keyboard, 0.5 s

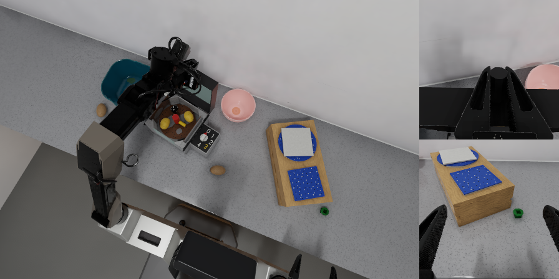R 318 702 -212, 34 11 93, 94 1 -35, 100. L -50 600 402, 50 45 74, 83 0 -56, 16. Camera 907, 0 97 24, 100 0 0

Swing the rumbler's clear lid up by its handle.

L> d8 f5 w11 i1 l1 x16
